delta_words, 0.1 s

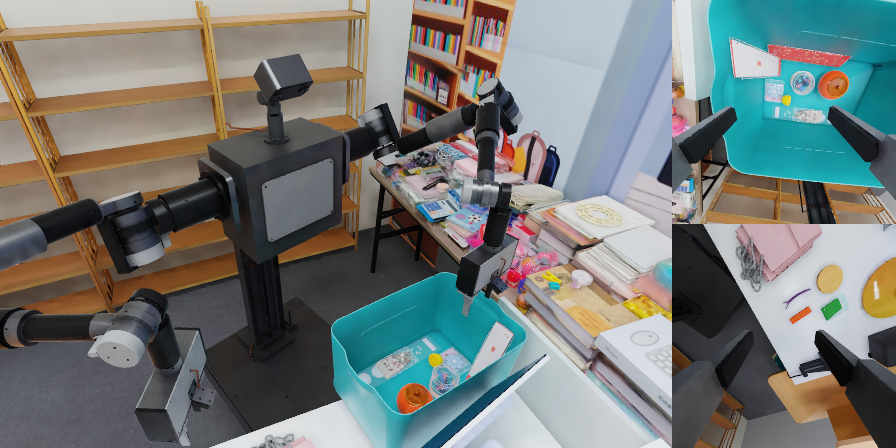R -257 696 393, 0 100 0, -4 0 -100, 54. L 337 697 691, 1 100 -1, -77 1 -63, 82. Base. Camera 997, 0 56 83, 100 0 0

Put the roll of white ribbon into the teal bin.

R right 0 tipaway 0 close 1 L right 44 down 1 away 36 ccw 8 tipright 1 B500500500
